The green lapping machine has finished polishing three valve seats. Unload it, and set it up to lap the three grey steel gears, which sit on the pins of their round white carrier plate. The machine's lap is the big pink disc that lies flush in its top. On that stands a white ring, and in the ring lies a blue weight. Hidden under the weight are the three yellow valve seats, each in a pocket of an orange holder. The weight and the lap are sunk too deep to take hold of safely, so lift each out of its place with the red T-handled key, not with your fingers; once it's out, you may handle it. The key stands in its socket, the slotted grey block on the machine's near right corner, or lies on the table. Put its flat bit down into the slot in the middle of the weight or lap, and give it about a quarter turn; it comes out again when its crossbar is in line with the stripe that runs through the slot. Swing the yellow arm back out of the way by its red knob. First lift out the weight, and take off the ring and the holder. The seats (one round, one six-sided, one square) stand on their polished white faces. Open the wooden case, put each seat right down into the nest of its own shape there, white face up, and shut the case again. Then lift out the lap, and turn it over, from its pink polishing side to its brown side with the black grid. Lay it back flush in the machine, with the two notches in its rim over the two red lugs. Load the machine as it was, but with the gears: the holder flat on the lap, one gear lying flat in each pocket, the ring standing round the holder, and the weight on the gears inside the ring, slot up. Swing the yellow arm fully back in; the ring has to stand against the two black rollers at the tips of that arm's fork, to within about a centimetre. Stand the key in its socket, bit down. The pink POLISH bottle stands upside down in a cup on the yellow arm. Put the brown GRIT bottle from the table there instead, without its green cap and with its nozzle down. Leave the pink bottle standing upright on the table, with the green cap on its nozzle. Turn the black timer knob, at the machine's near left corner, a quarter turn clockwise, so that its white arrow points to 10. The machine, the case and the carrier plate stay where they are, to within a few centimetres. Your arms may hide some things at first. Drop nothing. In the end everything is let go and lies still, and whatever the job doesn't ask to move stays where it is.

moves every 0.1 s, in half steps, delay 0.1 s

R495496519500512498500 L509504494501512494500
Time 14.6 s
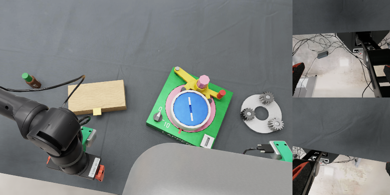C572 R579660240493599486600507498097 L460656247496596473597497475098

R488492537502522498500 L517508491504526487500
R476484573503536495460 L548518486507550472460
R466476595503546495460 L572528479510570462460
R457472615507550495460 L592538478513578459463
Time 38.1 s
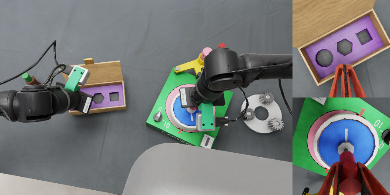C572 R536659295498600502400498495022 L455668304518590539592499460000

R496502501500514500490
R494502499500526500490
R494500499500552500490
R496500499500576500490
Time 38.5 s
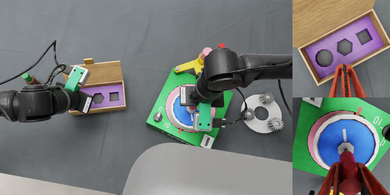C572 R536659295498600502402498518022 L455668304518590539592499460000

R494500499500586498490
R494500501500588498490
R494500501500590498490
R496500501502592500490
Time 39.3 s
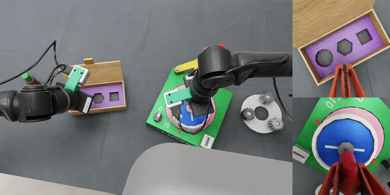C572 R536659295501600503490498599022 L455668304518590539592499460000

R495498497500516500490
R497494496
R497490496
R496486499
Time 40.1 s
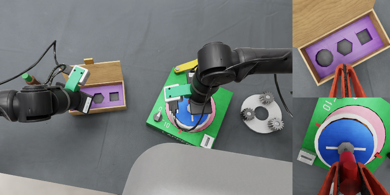C572 R536656294502600501495499600022 L455668304518590539592499460000

R496478501
R494486503
R496492503
R496492503
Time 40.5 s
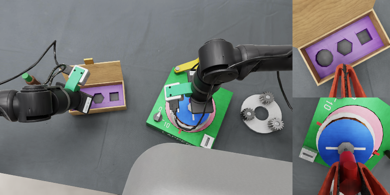C572 R536654294502600502495499600022 L455668304518590539592499460000

R496492503
R494492501
R496494501
R496496501
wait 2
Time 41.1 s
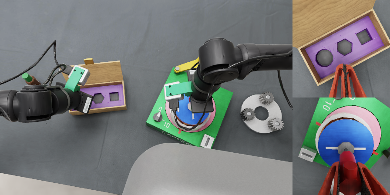C572 R536653295501600502495498600022 L455668304518590539592499460000

hold
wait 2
R519492491 L521494502496498503500
R535484482 L544490507492494503500
R570478459 L584484504488492502528
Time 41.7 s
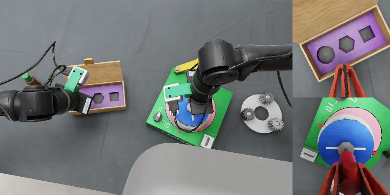C572 R536652291500600502492498600022 L456668303514592536593500464000

R597476449 L606478502486492502528
R618492431 L628478498484492503519
R625508425500506500490 L637478496484492503500
R628526419498506500490 L647480491484494503500
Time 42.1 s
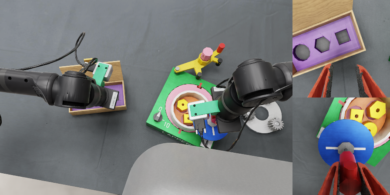C572 R554650278500600502491498600022 L477665302508596525597498475028

R628538417498508500490 L648482485484492503500
R624552418498508500490 L647484481484492503500
R621560416498508500490 L645486479482492503500
R618574419496508499490 L641492480482490503500
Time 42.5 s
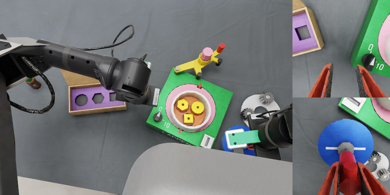C572 R575657264499600504491496600022 L503663298504599512599498484028

R614586419494508499490 L638498478483488505500
R585594439494510499490 L604512480485490505500
R557594452492510499490 L574524483486492502500
R523570472492506499490 L529522493492494501500
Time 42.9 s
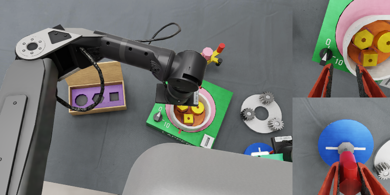C572 R591673255499600504493496600022 L523664296501600503600499492028

R506544487494504499490 L502520500
R499524496 L494510503
R498516500 L497506505
R500510498500500500522 L499502506
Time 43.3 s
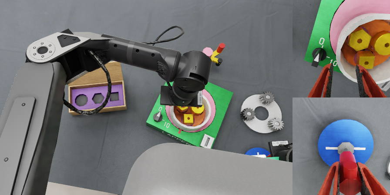C572 R592678254500600502495498600022 L523666295500600501600500494028

R500506498500500500522 L499502504
R501506494498500500515
R501506494
R501506494
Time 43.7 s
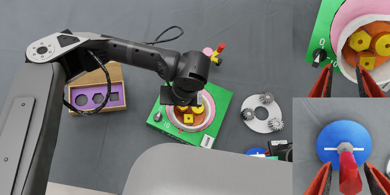C572 R591678254500600502495498600042 L523666295500600501600500494028

R503506493
R501504496
R501504496
R502502498
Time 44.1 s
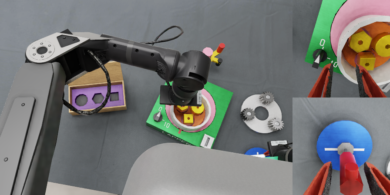C572 R591679254500600502495498600042 L523667296500600501600500494028

hold
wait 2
R502480502 L494518499
R503460504 L488536500
R505448505 L487548496
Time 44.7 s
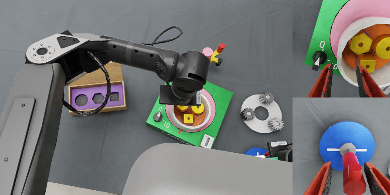C572 R591675253499600500494500600042 L522671296501600501600499494028

R505448503 L491548497
R507468503 L498534498
R505486505 L502522500
R504494501 L504508501498502500472
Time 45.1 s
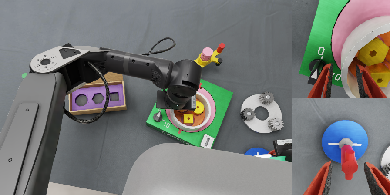C572 R591670254499600502494498600042 L521677296500600501600500494028

R504496499 L504502499500502500472
R504498497 L504498497500500500487
R504498497 L503498495500500498495
L503498495500500498495
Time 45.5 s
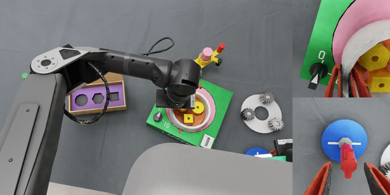C572 R591670254499600502494498600042 L521678297500600501600500494007

L503498495500500500495
L503498495
L504500497
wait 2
L498492500
L496484503
L498474502
L498466502
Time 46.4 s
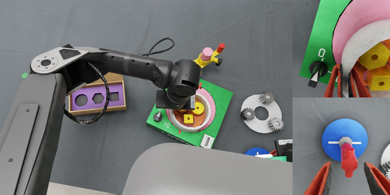C572 R591670254499600502494498600042 L521676296500600500600500494007

L499460508
L496460513
L480450534
L467440554
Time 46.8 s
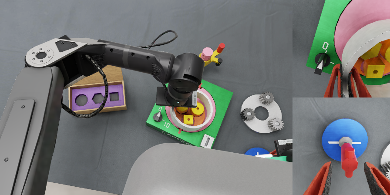C572 R591670254499600502494498600042 L520669296500600499600500493007

L437450594
L419466618
L406492624500494500495
L407506620500494500495
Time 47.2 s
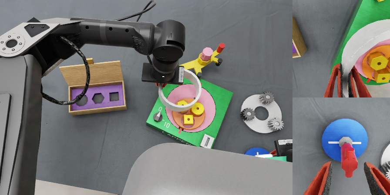C572 R591670254499600502494498600042 L507662315500600499600500490007

L414528610500492500495
L419546605500494500495
L429572594
L439594582500494500495
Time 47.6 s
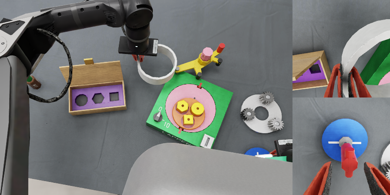C572 R591670254499600502494498600042 L492670337500600500600500491007

L460598552
L481592530
L506562509
L512532508
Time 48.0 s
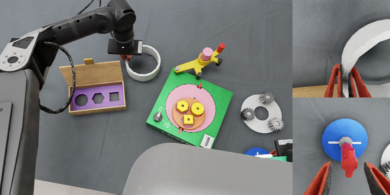C572 R591670254499600502494498600042 L484690343500600498600500494007

L510508510
L505508505
L503504504500500500521
L503500504500500500521
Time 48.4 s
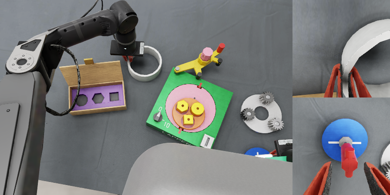C572 R591670254499600502494498600042 L485690345500600499600500494018

L503498504500500500514
L503500504
hold
hold
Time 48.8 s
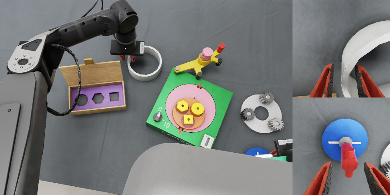C572 R591670254499600502494498600042 L486690345500600499600500494026

hold
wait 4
R483496517500496500500 L498484500
R468494536500490500500 L496470503
R434490564500482500511 L496466501
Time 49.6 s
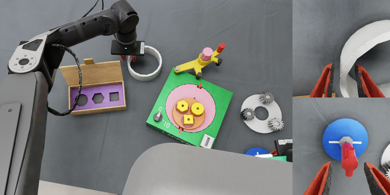C572 R590669255500600501493499600042 L487689344501600499600499493026

R411486582500478500511 L494462503
R385482595502474502506 L490478502
R374480595502472502500 L490492502
R368482594502472502500 L492498499
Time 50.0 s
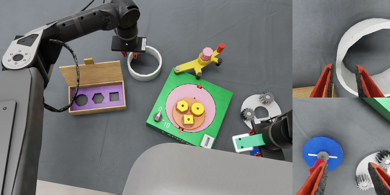C572 R573667271500600500481500598052 L487684345501600500600499493026

R366484594502474502500 L492500499
R366492592502472502500 L492500499
R363496589500472502500 L492500499
R386512569500474502500 L494500499
